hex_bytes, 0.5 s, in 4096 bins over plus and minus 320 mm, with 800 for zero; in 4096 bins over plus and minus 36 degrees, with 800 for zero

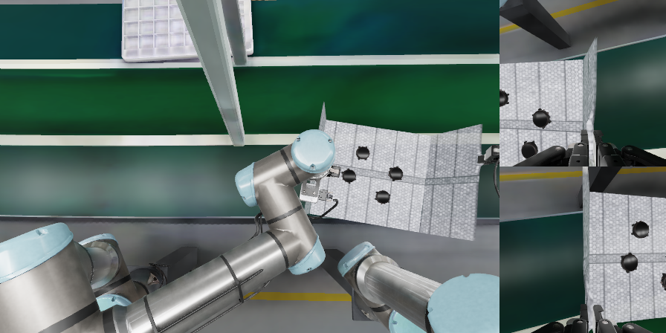R 626 793 118, -19 98 1, -96 -19 19, 8. L 156 794 86, 19 98 -1, -96 19 19, 9. Camera 993, -3 99 13, 100 3 0

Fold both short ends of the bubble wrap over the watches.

7F8A34A0761C7D8830FFA8075C5A069E882182FFFA
